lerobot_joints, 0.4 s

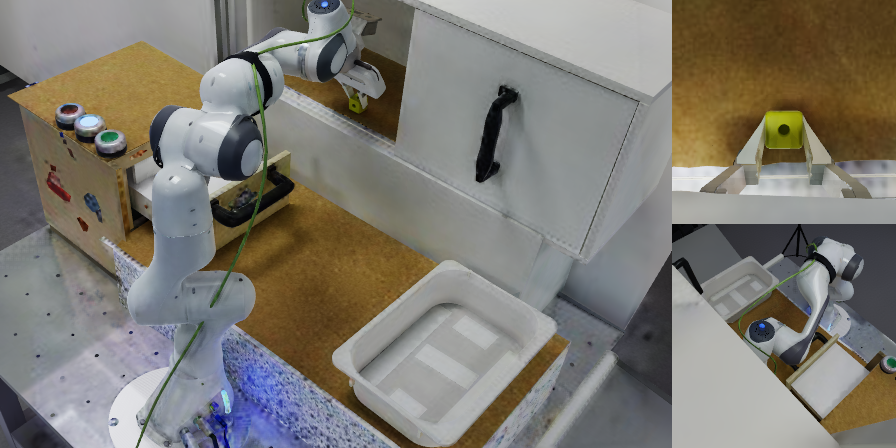R joints 47 6 -36 -100 -3 129 -120, 678 130 268, 43 0 -90, -1 -100 0, 34. Camera -630 -853 1284, 59 47 -66, 65 -76 5
{"j1.pos": 47.2, "j2.pos": 5.7, "j3.pos": -36.0, "j4.pos": -99.8, "j5.pos": -3.5, "j6.pos": 128.9, "j7.pos": -119.7, "grip.pos": 43}

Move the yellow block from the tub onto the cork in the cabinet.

{"j1.pos": 46.8, "j2.pos": 6.2, "j3.pos": -35.8, "j4.pos": -99.6, "j5.pos": -3.2, "j6.pos": 129.4, "j7.pos": -120.3, "grip.pos": 0}
